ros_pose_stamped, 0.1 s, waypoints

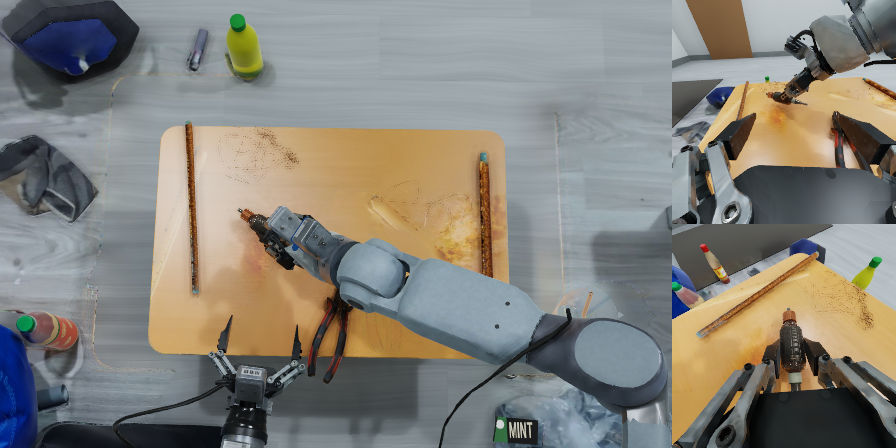R 590 234 35, 39 57 -72, 83 -56 0, 31. L 425 223 110, 96 -11 -26, -12 -99 -1, 101. Camera 296 116 1365, 22 0 -98, 2 -100 1
right_pose: {position: {x: 0.5896, y: 0.2337, z: 0.0347}, orientation: {x: -0.819, y: -0.436, z: -0.330, w: 0.175}}
right_gripper: {position: 0.0314}
left_pose: {position: {x: 0.4253, y: 0.2232, z: 0.1103}, orientation: {x: 0.792, y: -0.049, z: 0.607, w: 0.031}}
left_gripper: {position: 0.1014}

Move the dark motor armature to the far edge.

right_pose: {position: {x: 0.5919, y: 0.2387, z: 0.0641}, orientation: {x: -0.817, y: -0.429, z: -0.342, w: 0.176}}
right_gripper: {position: 0.0000}
